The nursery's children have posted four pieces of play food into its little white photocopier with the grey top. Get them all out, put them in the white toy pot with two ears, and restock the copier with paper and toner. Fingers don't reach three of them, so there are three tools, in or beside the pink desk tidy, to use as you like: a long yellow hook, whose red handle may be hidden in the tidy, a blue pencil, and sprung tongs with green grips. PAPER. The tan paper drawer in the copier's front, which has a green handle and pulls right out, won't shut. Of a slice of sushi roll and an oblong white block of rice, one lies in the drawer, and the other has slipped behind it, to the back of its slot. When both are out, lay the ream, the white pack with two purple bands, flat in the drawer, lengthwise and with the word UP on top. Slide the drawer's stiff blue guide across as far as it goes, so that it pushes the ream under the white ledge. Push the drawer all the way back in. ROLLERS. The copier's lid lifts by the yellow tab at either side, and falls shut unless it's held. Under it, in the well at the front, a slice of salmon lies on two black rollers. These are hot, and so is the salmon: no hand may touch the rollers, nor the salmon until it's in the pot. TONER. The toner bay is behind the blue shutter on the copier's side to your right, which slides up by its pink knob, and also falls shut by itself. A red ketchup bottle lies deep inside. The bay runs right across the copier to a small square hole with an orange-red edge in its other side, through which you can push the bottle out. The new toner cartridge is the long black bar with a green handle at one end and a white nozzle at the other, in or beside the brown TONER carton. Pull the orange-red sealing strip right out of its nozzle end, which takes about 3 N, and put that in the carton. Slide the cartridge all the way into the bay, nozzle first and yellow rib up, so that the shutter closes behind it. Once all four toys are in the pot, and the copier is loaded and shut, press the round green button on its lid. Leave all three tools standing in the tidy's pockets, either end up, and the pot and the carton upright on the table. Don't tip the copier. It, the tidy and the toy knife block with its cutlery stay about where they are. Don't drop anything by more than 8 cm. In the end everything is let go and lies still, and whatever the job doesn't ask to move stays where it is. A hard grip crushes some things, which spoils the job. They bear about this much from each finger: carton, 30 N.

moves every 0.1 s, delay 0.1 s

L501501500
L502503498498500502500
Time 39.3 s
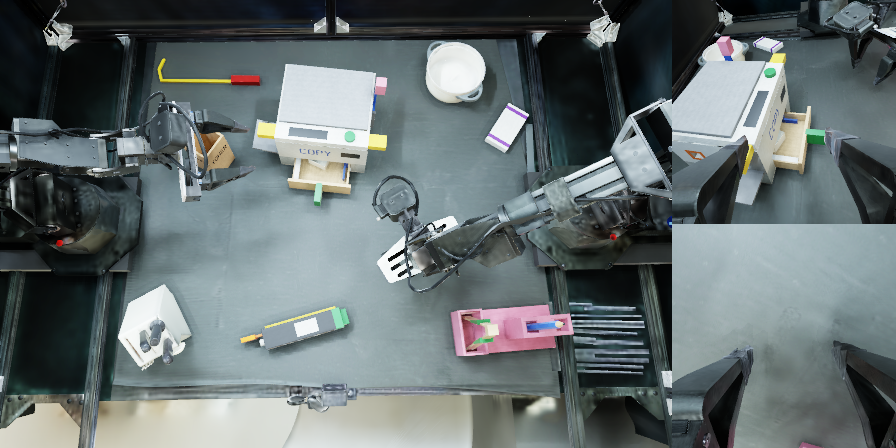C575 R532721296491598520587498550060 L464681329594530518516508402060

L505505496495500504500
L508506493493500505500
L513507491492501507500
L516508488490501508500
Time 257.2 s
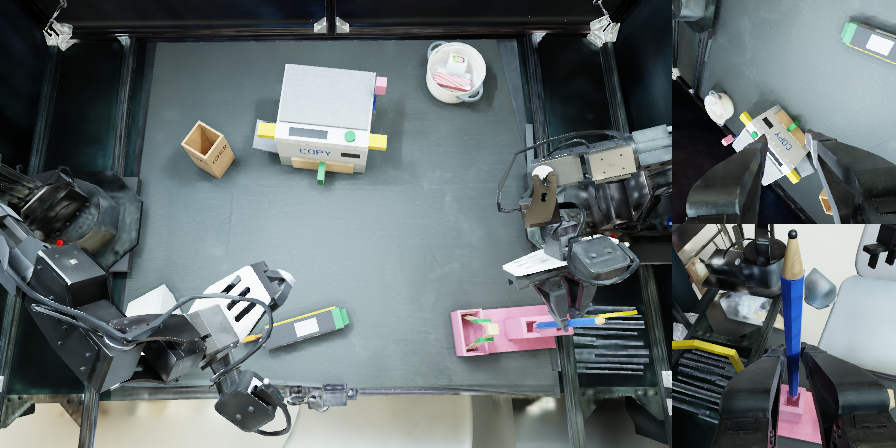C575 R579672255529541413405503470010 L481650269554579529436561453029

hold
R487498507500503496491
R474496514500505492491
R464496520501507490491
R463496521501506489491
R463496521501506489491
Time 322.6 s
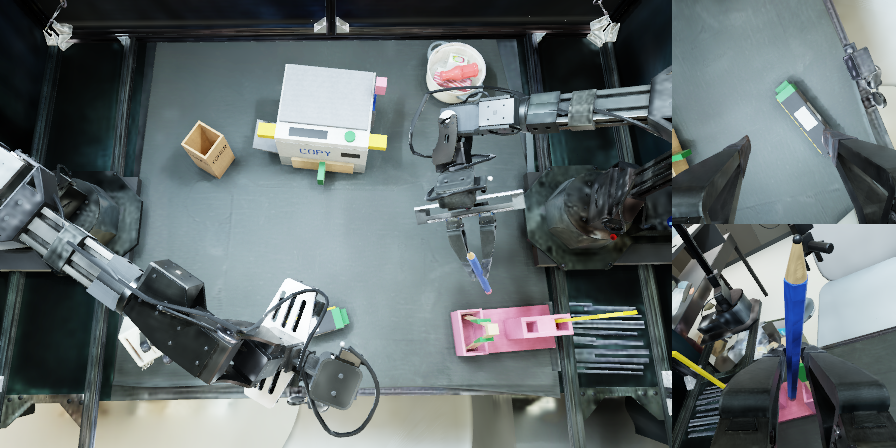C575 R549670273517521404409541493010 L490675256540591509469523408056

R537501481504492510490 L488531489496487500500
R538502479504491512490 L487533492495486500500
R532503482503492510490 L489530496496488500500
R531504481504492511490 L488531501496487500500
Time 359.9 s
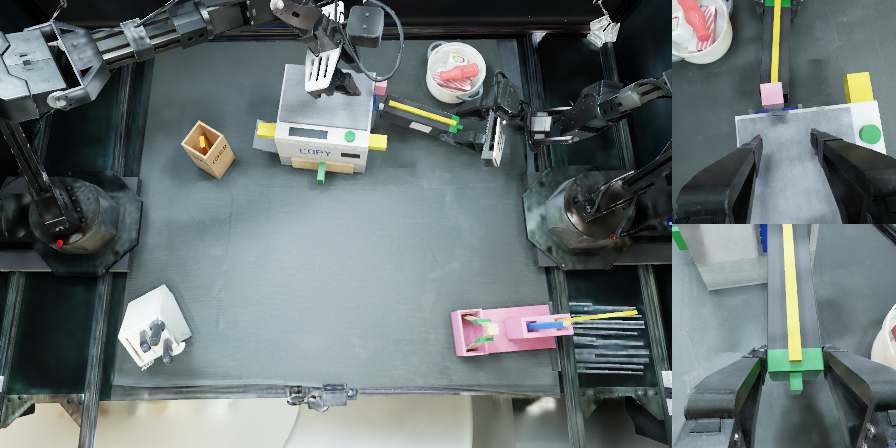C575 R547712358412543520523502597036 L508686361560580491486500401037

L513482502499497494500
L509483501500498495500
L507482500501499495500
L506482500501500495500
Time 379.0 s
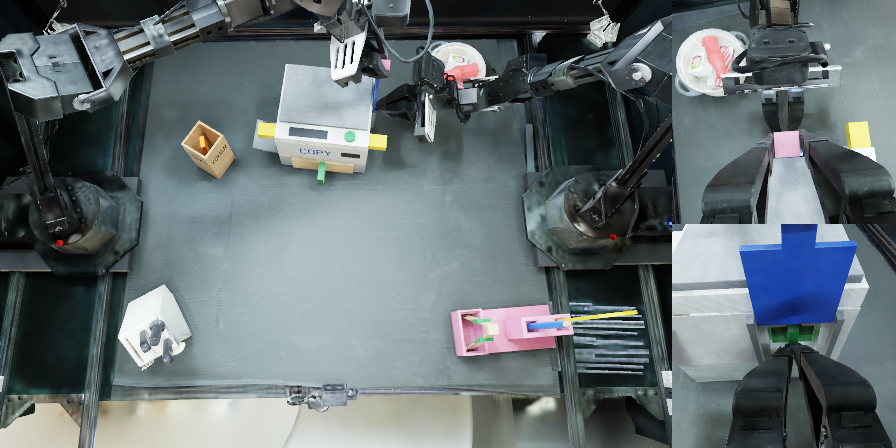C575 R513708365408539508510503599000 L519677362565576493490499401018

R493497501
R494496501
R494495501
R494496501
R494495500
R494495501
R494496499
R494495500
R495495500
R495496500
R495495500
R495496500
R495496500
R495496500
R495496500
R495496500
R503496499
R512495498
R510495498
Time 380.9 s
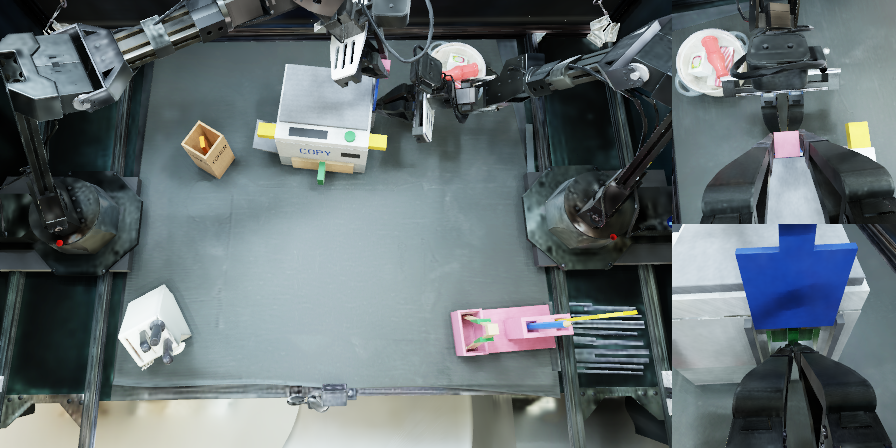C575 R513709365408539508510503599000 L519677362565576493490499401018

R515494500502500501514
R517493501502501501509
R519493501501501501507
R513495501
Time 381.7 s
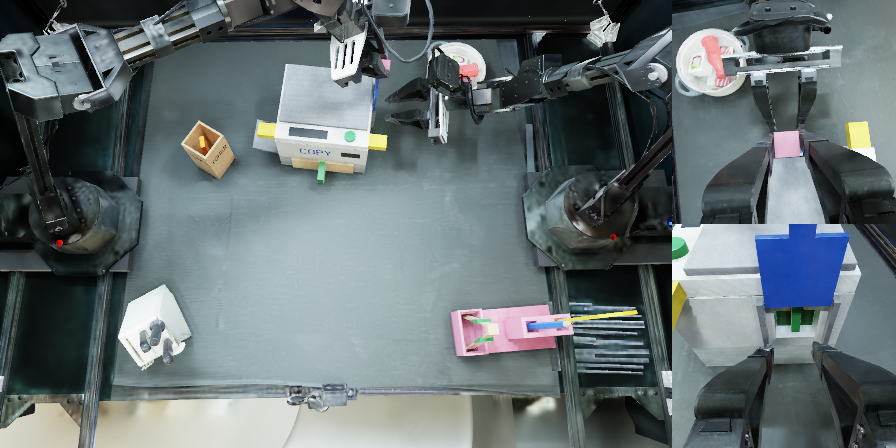C575 R519706363408538507509502600029 L519677362565576493490499401018

R510495502
R510495501
R510495501
R508496501
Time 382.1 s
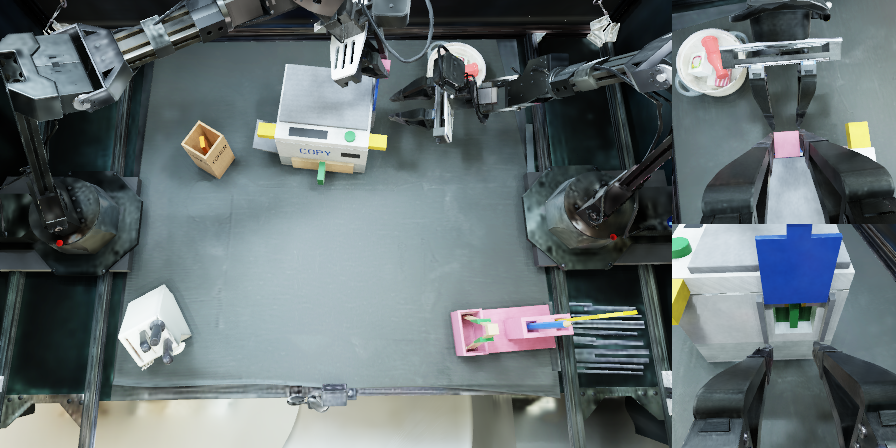C575 R521705363408538508509502600029 L519677362565576493490499401018

R506497502
R505498501
R505498501
R504498501
R504498502
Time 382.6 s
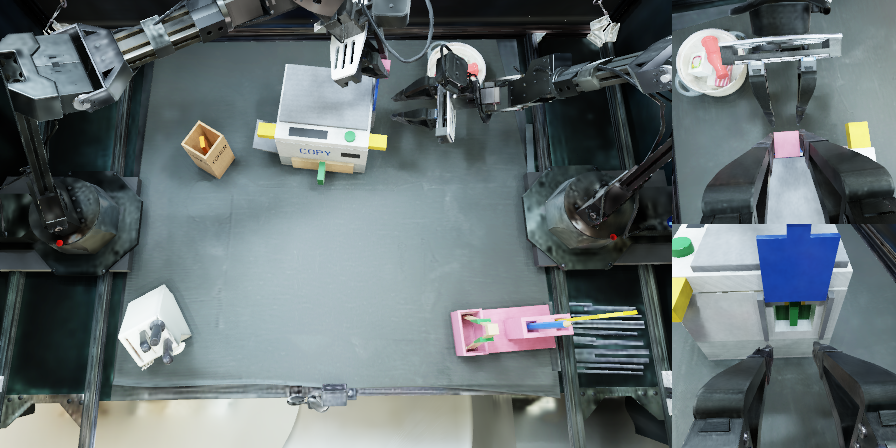C575 R522705363408538508509502600029 L519677362565576493490499401018

R503499502
R502499500
hold
hold
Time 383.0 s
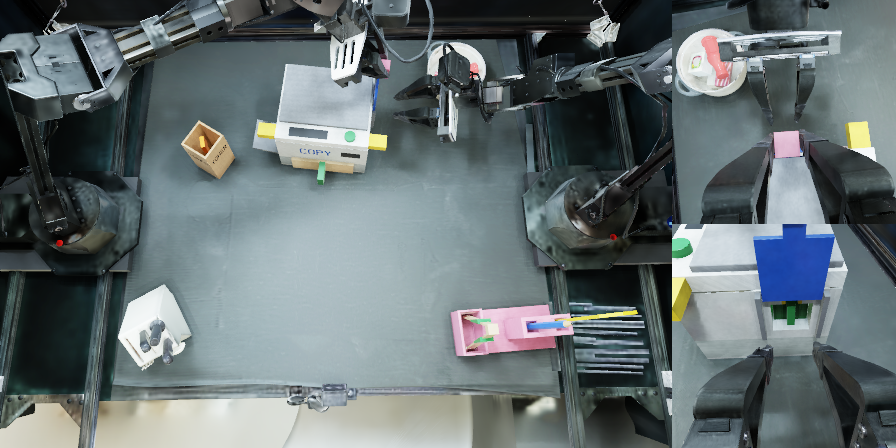C575 R523704364408538508510502600029 L519677362565576493490499401018

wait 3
L500506499
L500512499
L500518501
L499520501
L500522500
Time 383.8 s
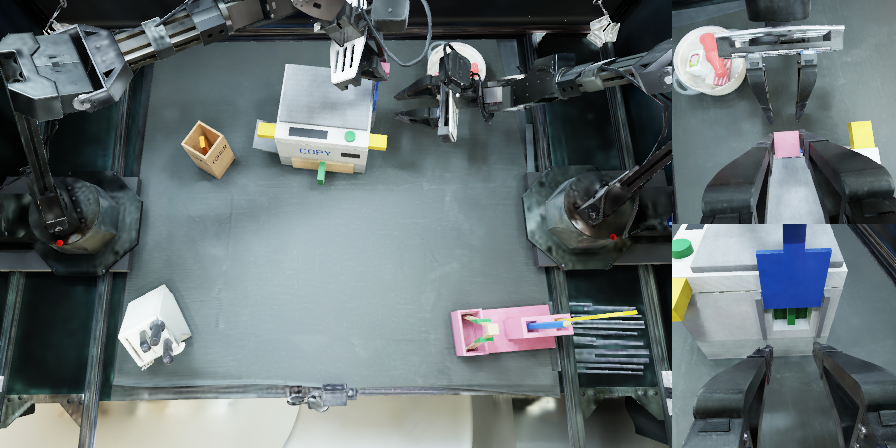C575 R523704364408538508510502599029 L519680362565575493490499401018

L500522500
L500523500
L500522500
L500522500
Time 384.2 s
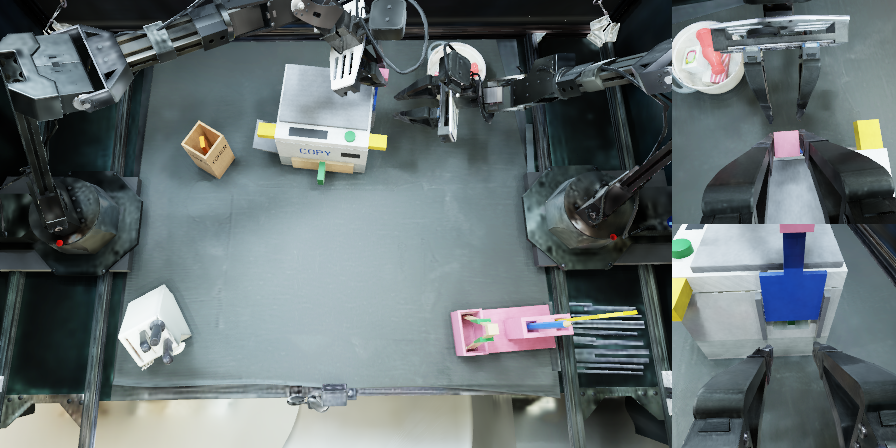C575 R523704364408538508510502599029 L519684362566575493490500401018

L499521500
L500518500
L500514500
L500512500500500502515
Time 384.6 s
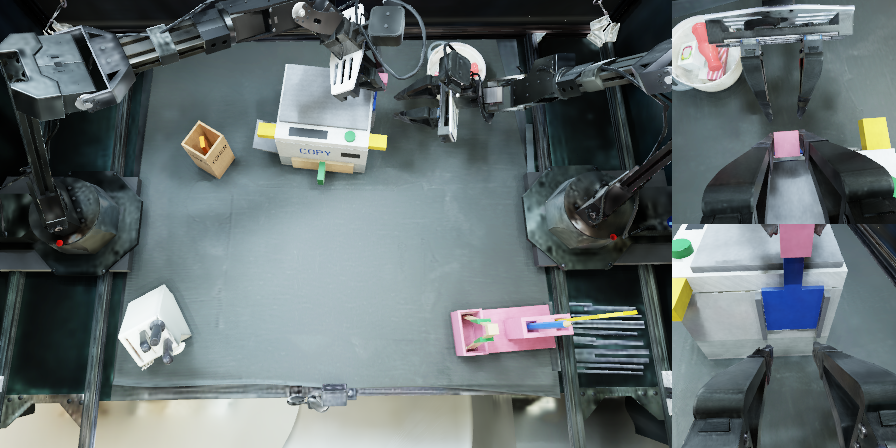C575 R523704364408538508510502599029 L519687362566575493490500401018

L500511500500500501515
L500511500500500501512
L498512500
L497510501
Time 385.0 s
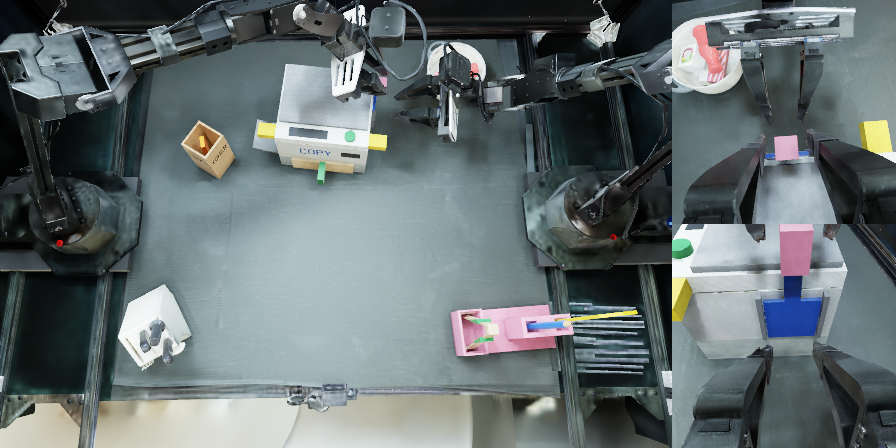C575 R523704364408538508510502599029 L520688362567574493490500400031

L497508501
L498504501
L486486503
L474470505
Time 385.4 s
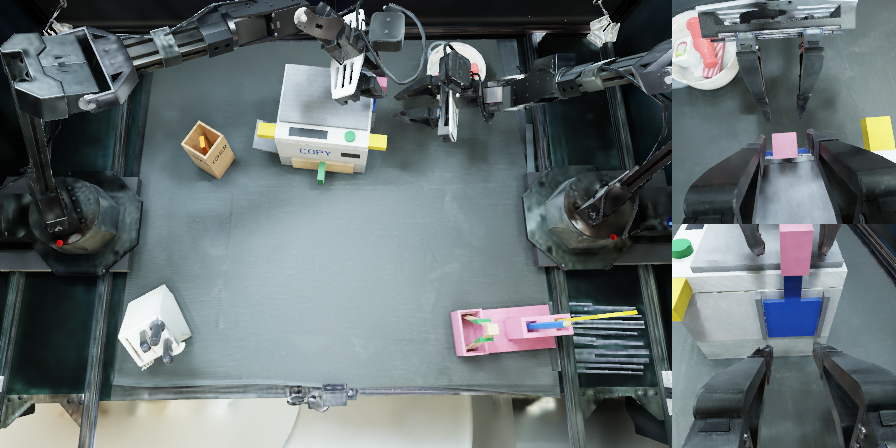C575 R523704364408538508510502599029 L519690361565576492490499401031

L478470505
L487476506
L495489504
L497492503
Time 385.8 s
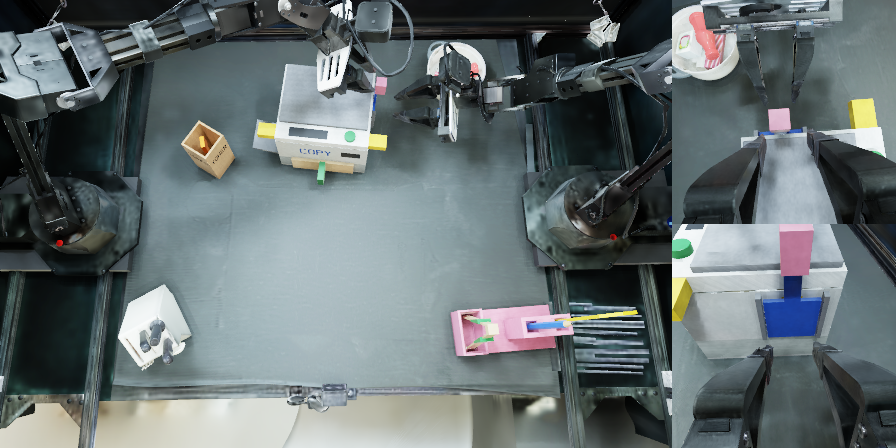C575 R523704364408538508510502599029 L513685361565576492489499401031

L498490503
L497490504
L498493503
L499496504
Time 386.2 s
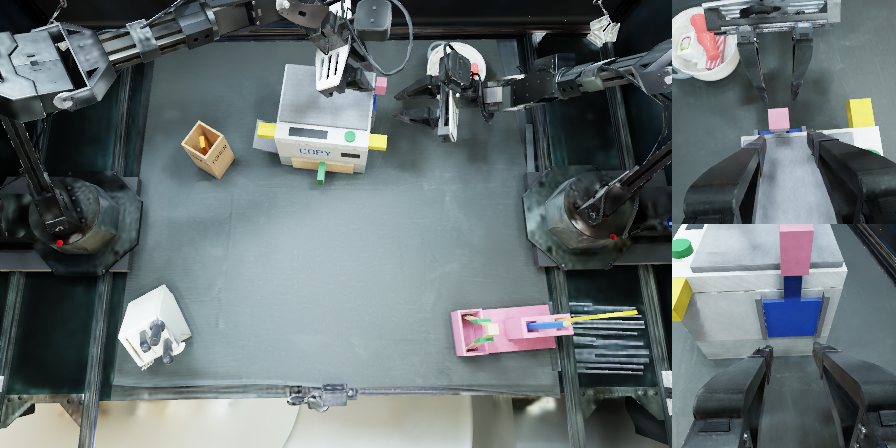C575 R523704364408538508510502599029 L513684362565576492489499401031

L499499502
hold
hold
hold
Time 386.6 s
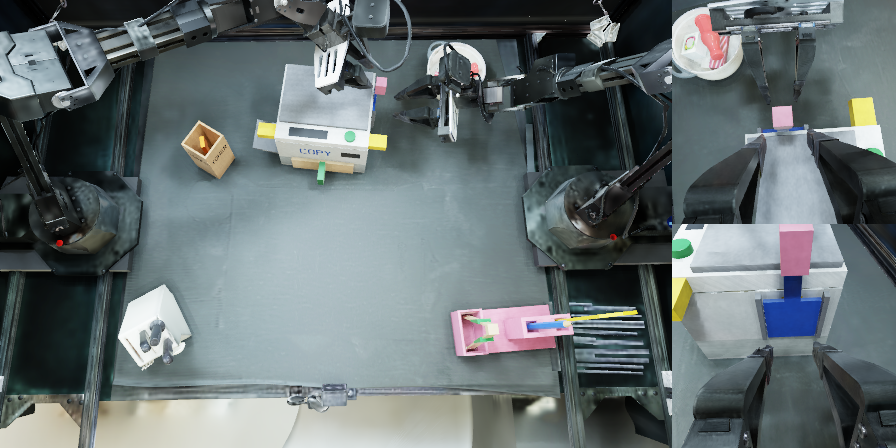C575 R523704364408538508510502599029 L513683362565575493490499401031

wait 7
L494502486499499508479
L489504472498498514479
L491503470499499513488
L493500464501499513488
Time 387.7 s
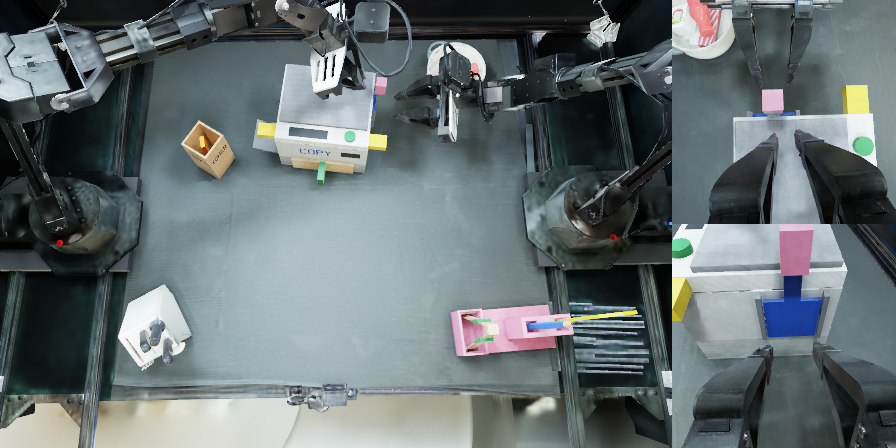C575 R523704364408538509510502599029 L509686359557582493494495400012

L490500463502496516489
L493498472502496512500
L492498471504495512500
L490498473506493512500
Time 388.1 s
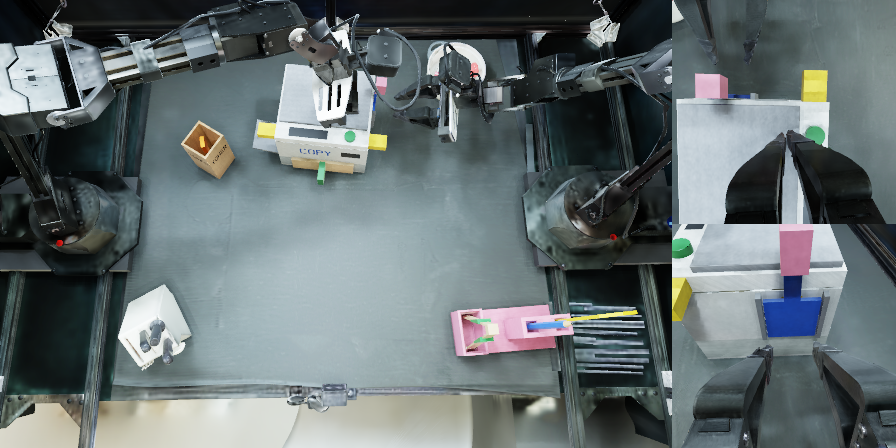C575 R523704364408538509510502599029 L505687347542591495500494400000

L492498477506494510500
L497503483504498505500
L501509493
L501508499
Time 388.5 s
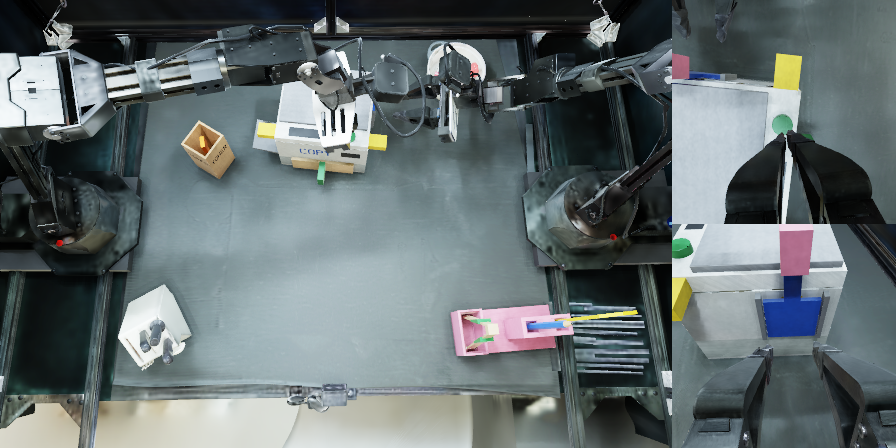C575 R523704364408538509510502599029 L503688340533595501507498400000

L500511501
L499513500
L500512499
L500511499
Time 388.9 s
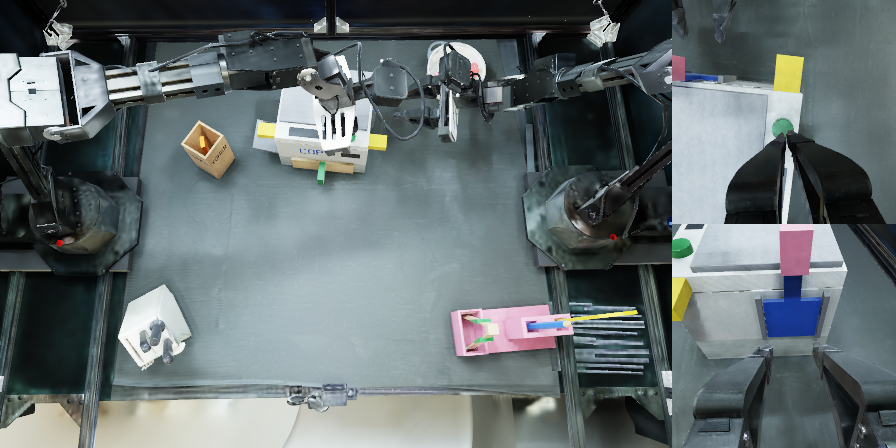C575 R523704364408538509510502599029 L503691340533594501507499400000

L500512500
L499513500
L499514500
L499514500
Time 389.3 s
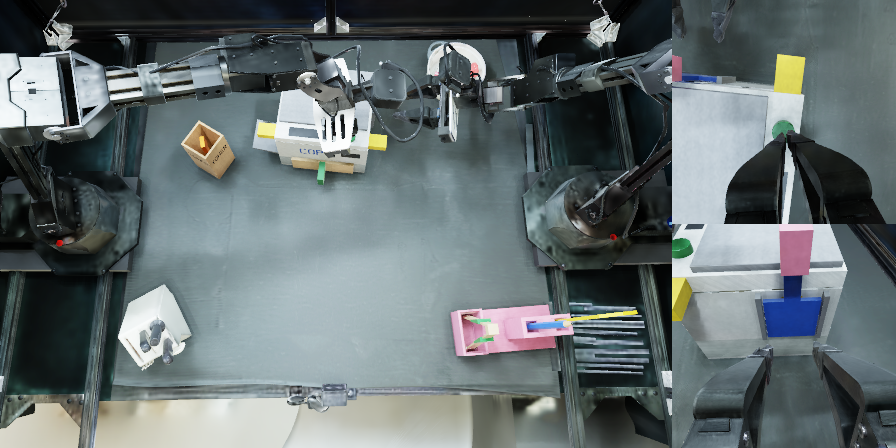C575 R523704364408538509510502599029 L503692340534594501507499400000

L500514500
L499514500
L499512500
L499511499
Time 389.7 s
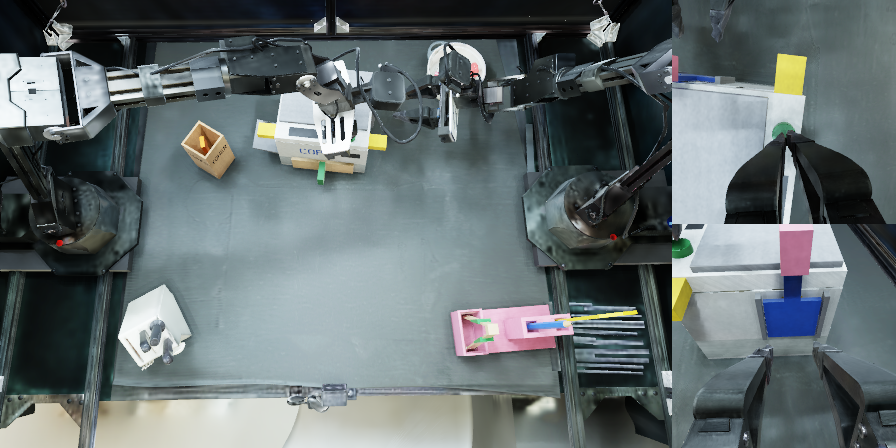C575 R523704364408538509510502599029 L503694340535594502507499400000

L499510499
L500510499
L500507500
L499506500
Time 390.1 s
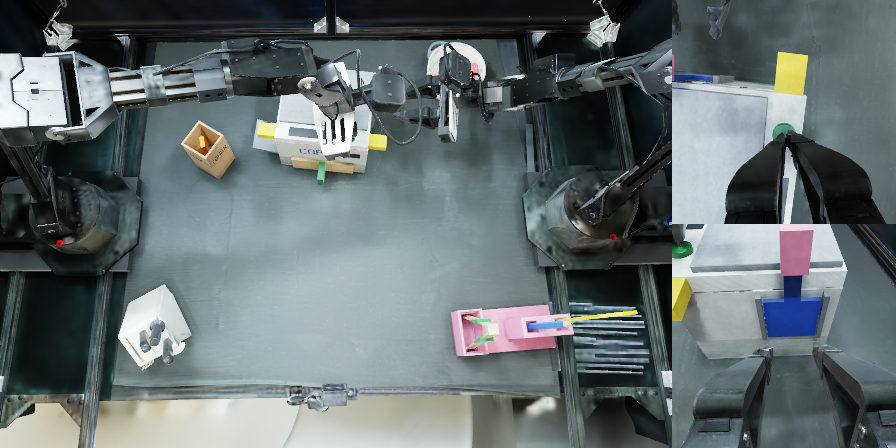C575 R523704364408538509510502599029 L503695340534594502507499400000

L500502499
L500502500
L499502500
L499503500
hold
hold
L499502500
hold
L500502500
hold
L500502500
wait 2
L500492500
L499483500
L495474499500500500514
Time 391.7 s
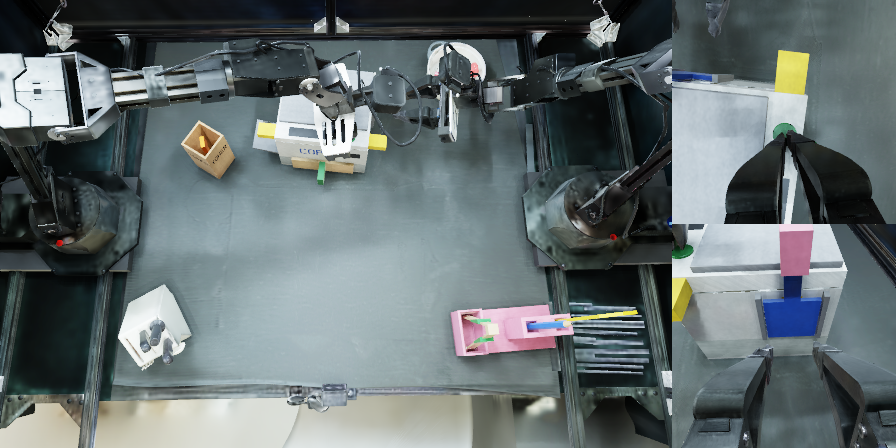C575 R523704364408538509510502599029 L503695340532595502507499400000

L492467499500500498508
L480460497500500497518
L471453495501500496513
L461455494500500496527
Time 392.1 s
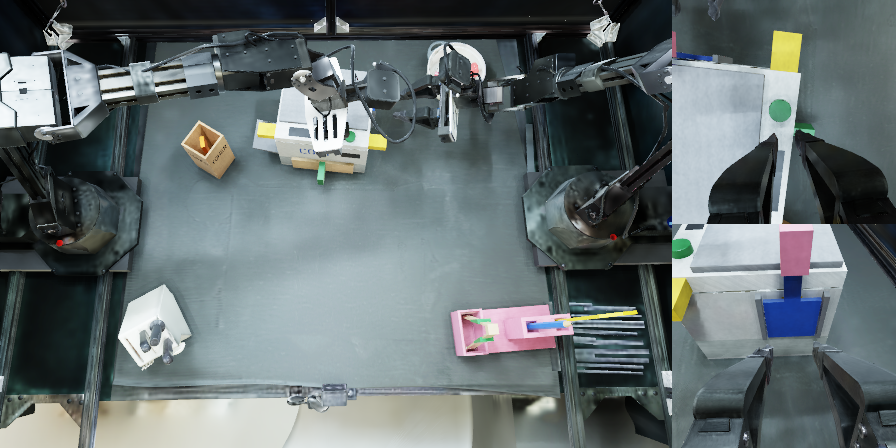C575 R523704364408538509510502599029 L498689339529596501507499400016

L456459494500500497520
L470471497500500497510
L486482500
L496490501
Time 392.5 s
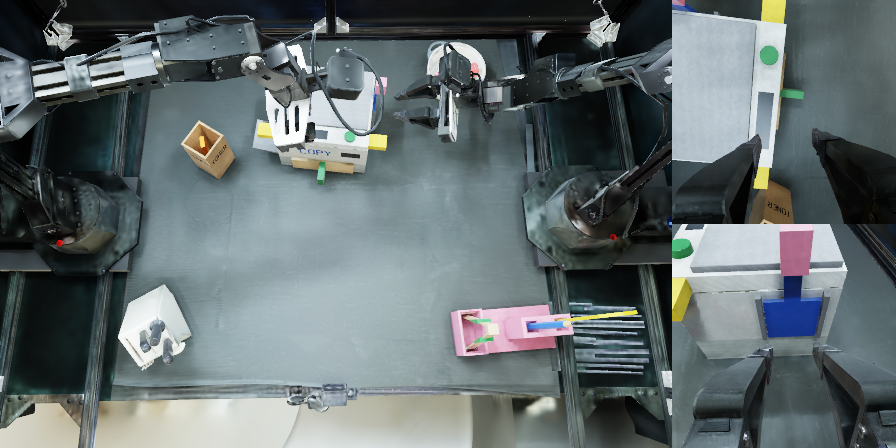C575 R523704364408538509510502599029 L486679337530595502507499400039

L498491501
L499491501
L499491501
L499493502
